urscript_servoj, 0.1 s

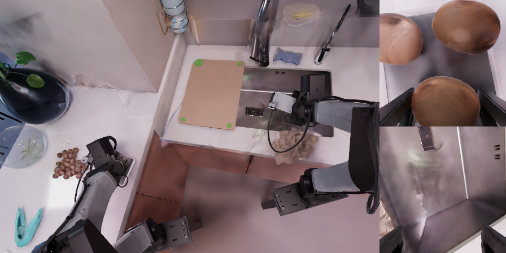R joints -18 85 30 -4 -1 -71, 293 -343 355, 48 -14 -87, 68 -56 47, 66. L joints 11 77 33 -18 -18 -31, 271 356 392, 37 39 -84, 72 -69 0, 54. Camera 3 -1 1080, 43 6 -90, -25 -95 -19
servoj([-0.3090, 1.4902, 0.5167, -0.0754, -0.0104, -1.2357]) # right
rq_move(83) # right
servoj([0.1942, 1.3503, 0.5703, -0.3117, -0.3124, -0.5412]) # left
rq_move(116) # left

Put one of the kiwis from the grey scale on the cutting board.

rq_move(84) # right
rq_move(144) # left
